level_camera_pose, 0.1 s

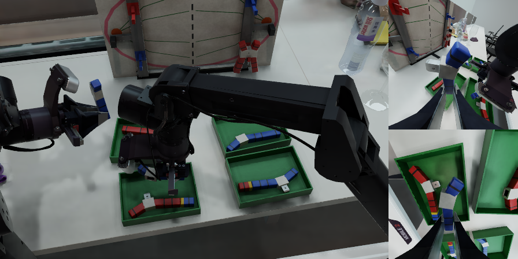R -46 656 391, -6 100 -2, 0 2 100, 15. L -184 566 474, 82 32 48, 55 -23 -80, 16. Camera 715, 0 79 61, 100 0 0
R489664348494600498500502600015 L454642369582532548555477420016

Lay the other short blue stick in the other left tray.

R491664348504600500497500600000 L454642369582532548555477420000
